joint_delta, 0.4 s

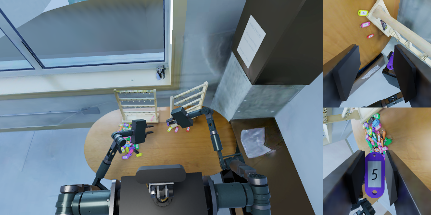R joints -64 86 81 -80 59 88 39, 532 -64 218, 8 80 -60, -36 -54 -76, 20. L joints -94 -93 127 -117 -20 72 -106, 479 62 226, 39 -71 -59, 75 -13 65, 34. Camera -95 -11 1415, 53 -1 -85, -5 -100 -2

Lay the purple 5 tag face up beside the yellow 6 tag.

R566481422427370555588494 L395473568505580713321501
